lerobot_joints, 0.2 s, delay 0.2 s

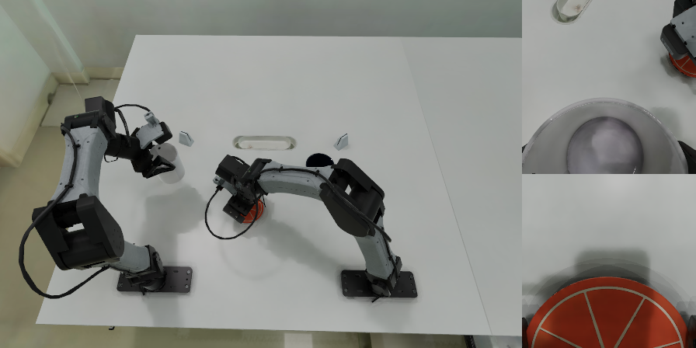R joints 60 120 85 -41 0 1, 228 77 24, 13 21 -97, 85 -53 0, 93. L joints 16 82 73 -71 39 72, 289 282 199, 30 -56 -77, -87 -49 2, 80. Camera -165 7 899, 50 2 -87, 2 -100 0
{"right_j1.pos": 59.5, "right_j2.pos": 120.1, "right_j3.pos": 85.4, "right_j4.pos": -40.9, "right_j5.pos": 0.3, "right_j6.pos": 1.3, "right_grip.pos": 95, "left_j1.pos": 15.7, "left_j2.pos": 82.1, "left_j3.pos": 72.7, "left_j4.pos": -70.7, "left_j5.pos": 38.5, "left_j6.pos": 72.3, "left_grip.pos": 82}

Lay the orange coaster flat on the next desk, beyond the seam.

{"right_j1.pos": 59.3, "right_j2.pos": 118.6, "right_j3.pos": 87.3, "right_j4.pos": -38.1, "right_j5.pos": 0.0, "right_j6.pos": 0.8, "right_grip.pos": 91, "left_j1.pos": 15.7, "left_j2.pos": 82.1, "left_j3.pos": 72.7, "left_j4.pos": -70.7, "left_j5.pos": 38.5, "left_j6.pos": 72.3, "left_grip.pos": 74}
